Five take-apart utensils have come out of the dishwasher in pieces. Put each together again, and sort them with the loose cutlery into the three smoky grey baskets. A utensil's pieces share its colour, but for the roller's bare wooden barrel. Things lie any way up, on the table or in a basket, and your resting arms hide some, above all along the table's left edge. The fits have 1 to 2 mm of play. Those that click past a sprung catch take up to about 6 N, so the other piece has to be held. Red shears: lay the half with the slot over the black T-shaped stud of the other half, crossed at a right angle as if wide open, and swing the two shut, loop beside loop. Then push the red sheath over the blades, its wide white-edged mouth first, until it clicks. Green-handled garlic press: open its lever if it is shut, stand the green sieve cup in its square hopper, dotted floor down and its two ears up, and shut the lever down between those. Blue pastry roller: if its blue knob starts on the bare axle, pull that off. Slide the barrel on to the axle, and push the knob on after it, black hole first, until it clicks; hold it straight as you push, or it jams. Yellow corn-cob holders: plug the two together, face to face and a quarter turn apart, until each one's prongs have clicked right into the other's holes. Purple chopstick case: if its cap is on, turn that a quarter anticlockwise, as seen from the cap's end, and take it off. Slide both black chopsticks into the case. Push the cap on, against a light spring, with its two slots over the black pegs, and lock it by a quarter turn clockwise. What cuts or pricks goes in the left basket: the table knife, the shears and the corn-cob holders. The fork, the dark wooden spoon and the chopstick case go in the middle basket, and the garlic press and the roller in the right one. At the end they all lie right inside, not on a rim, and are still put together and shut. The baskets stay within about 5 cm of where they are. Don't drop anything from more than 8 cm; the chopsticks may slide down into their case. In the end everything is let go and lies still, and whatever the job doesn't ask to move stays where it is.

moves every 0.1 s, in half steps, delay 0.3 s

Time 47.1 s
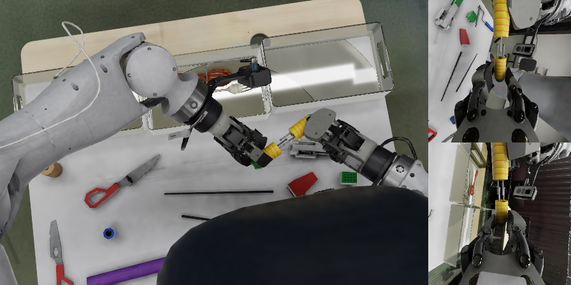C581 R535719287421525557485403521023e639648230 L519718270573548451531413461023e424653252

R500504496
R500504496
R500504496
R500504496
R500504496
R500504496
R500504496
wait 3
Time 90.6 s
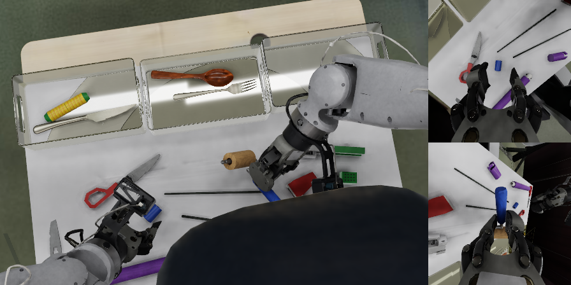C581 R519754262450560438434427483018e595657272 L464760248535582546582497442044e386654202

L498518500500502504500
L498516502
L498514502
L498514500502502502500
L500514500
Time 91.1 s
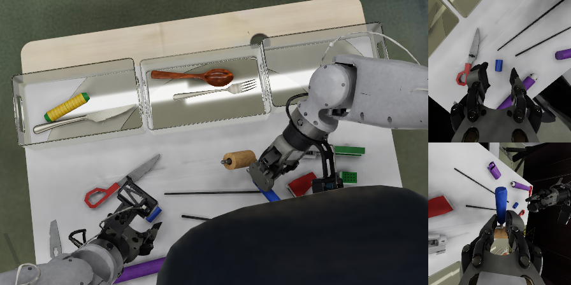C581 R519754262450560438434427483018e595657272 L464764248535582545581499441044e387657204

L500510500
hold
hold
hold
hold
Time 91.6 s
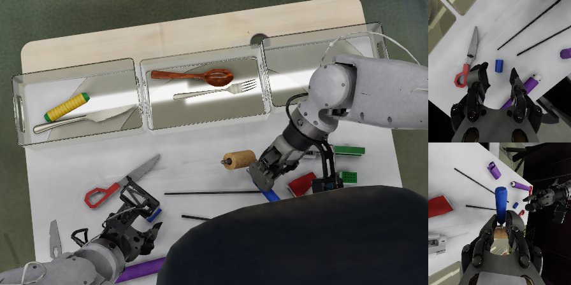C581 R519754262450560438434427483018e595657272 L464767248534582546580500440044e388659205

L499520506502506500500
L501534508502512500500
L499530506500510500500
L501524506
L503524506
L504522504
L504516504500502500500
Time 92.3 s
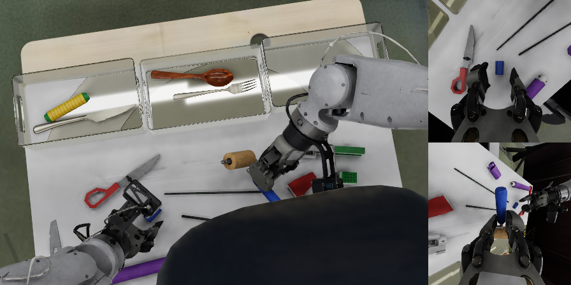C581 R519754262450560438434427483018e595657272 L465773249537582544576500435044e390661207

L502512504
L504512502
L504512502
L504514502
L502510504
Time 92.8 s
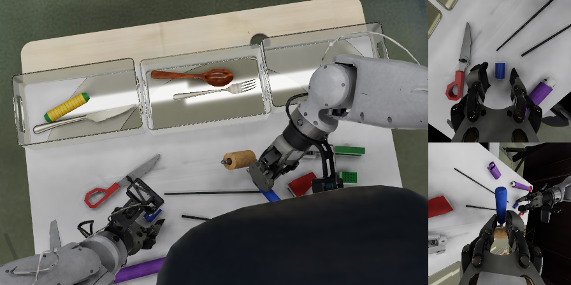C581 R519754262450560438434427483018e595657272 L465777250538582544576500435044e392664209

L500504502500500500460
L500500502500500500460
L502498500500500500470
L502498500500500500478
L502500500500500500478
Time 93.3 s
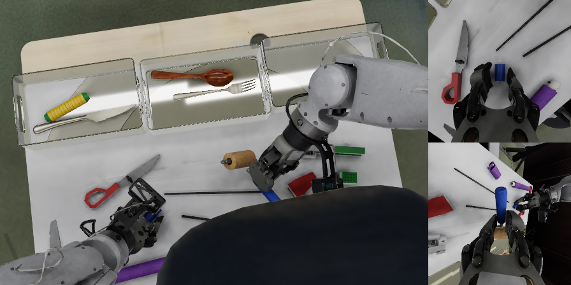C581 R519754262450560438434427483018e595656272 L465779250538582544576500435022e392665209

L500500500500500500478
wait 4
R502500502508498497490 L500468502
R503500506517498492490 L500440502
R503496506513498493490 L501452506
R503494506517498494490 L517456512493502493490
R505498511525498489490 L530448517483504486490
R505494507519498492490 L525450527489502487490
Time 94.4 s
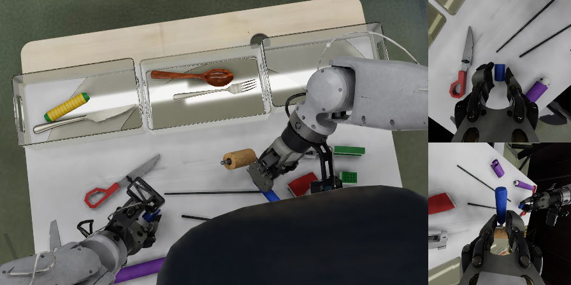C581 R519755263454568443431432475018e596652273 L466771250538582542575498434022e390661209

R503494508521496490490 L527464531485502486490
R507498511530496485490 L541470527476506481490
R503492510532494485490 L548466543476506479490
R505492509530494485490 L546468541476504481490
R505492509530492483490 L546468541476506483490e521514532
